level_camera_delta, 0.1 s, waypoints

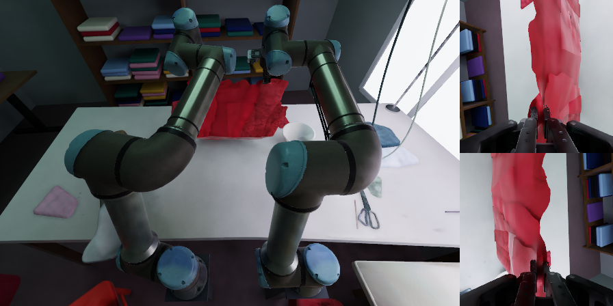R 165 441 829, 6 89 44, 6 -45 89, 9. L -125 449 848, 6 89 45, -7 45 -89, 9. Camera 909, 0 76 65, 100 0 0

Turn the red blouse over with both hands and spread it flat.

R499512488500500500491 L499511489500500500491
